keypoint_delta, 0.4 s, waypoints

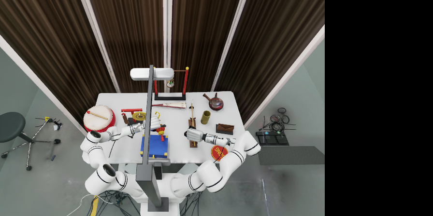R 181 1178 537, -2 85 52, -100 -3 0, 43, tips -11 93 121, -27 127 147, -23 74 84, -38 78 71, -54 82 61. L -38 1154 554, 48 87 9, 86 -49 15, 61, tips -3 84 130, 11 134 151, 15 79 82, 32 81 74, 49 84 68. Camera 1309, -2 85 53, 100 2 0

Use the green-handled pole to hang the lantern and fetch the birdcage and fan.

R520537509517503492502506497t500500500i500500500 L500500500460522494540477507t500500500i500500500
